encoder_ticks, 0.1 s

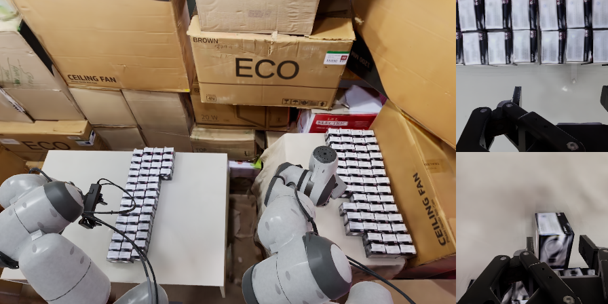R joints -96 -43 107 -139 49 139 66, 467 -295 268, 0 -20 -98, 100 -3 0, 55. L joints 43 41 -2 -119 -23 144 -25, 403 603 118, -1 -34 -94, -100 3 0, 87. Camera 27 41 1381, 49 2 -87, 4 -100 0
957,1560,3267,465,2610,3625,2804,55,2535,2513,2022,696,1785,3682,1759,87

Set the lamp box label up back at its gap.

1021,1429,3267,496,2533,3593,2942,54,2535,2513,2022,696,1785,3682,1759,88
